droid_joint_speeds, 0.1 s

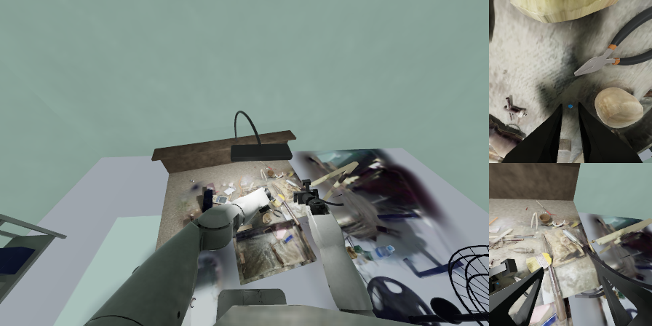R joints 5 -9 -1 97 0 -40 0, 603 -301 222, 79 -10 -61, 0 -99 16, 89. L joints 49 -3 -94 -28 36 49 26, 587 -66 14, 0 0 -100, -86 -50 0, 25. Torso joints -121. Base. Camera 158 58 947, 69 -1 -72, -1 -100 0

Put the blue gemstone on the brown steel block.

[0.00, 0.00, 0.00, 0.00, 0.00, 0.00, 0.00, 0.01, -0.01, -0.01, -0.03, 0.03, 0.00, -0.03, 0.01, 0.73, 0.000, 0.000, 0.000, 0.00]
